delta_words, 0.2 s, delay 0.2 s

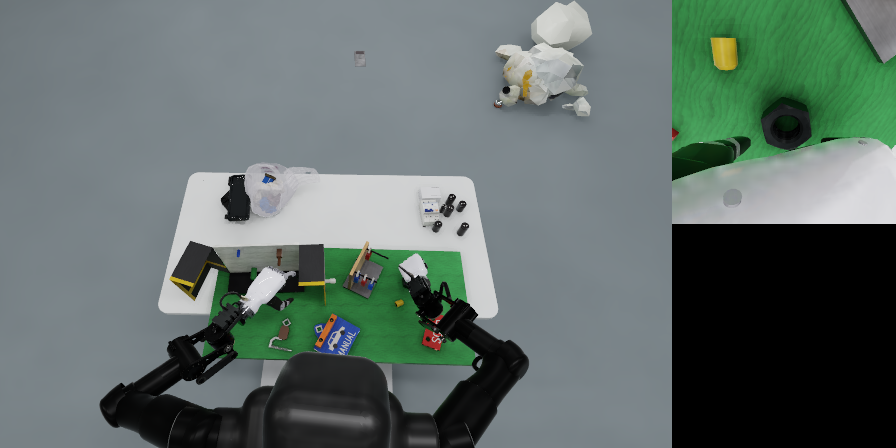R 272 1205 430, 0 100 0, -39 0 92, 59, tips -57 103 188, -61 181 203, -63 120 151, -83 124 141, -103 129 132. L -115 1053 343, 77 63 6, 29 -44 85, 59, tips 35 102 188, 37 193 197, 43 126 147, 64 131 139, 85 135 132. Camera 1286, 1 88 47, 100 -1 0

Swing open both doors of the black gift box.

R close 1t500501500i500499500 L right 12 up 1 near 1 ccw 1 open 4i500500500m500500500
